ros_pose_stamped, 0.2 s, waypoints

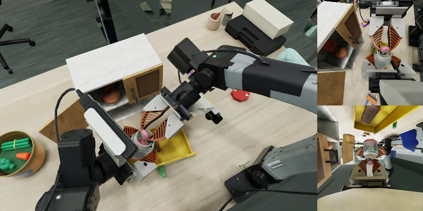R 227 3 191, -16 90 -41, -98 -20 -6, 25. L 223 27 127, 24 -76 -61, -97 -25 -8, 63. Camera 66 58 659, 41 -21 -89, -46 -89 0
right_pose: {position: {x: 0.2268, y: 0.0030, z: 0.1910}, orientation: {x: -0.659, y: 0.520, z: 0.404, w: 0.363}}
right_gripper: {position: 0.0247}
left_pose: {position: {x: 0.2233, y: 0.0273, z: 0.1274}, orientation: {x: 0.698, y: -0.564, z: 0.369, w: 0.243}}
left_gripper: {position: 0.0630}

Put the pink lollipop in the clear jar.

right_pose: {position: {x: 0.2243, y: 0.0044, z: 0.1899}, orientation: {x: -0.659, y: 0.520, z: 0.406, w: 0.361}}
right_gripper: {position: 0.0109}
left_pose: {position: {x: 0.2231, y: 0.0272, z: 0.1274}, orientation: {x: 0.698, y: -0.564, z: 0.369, w: 0.244}}
left_gripper: {position: 0.0477}
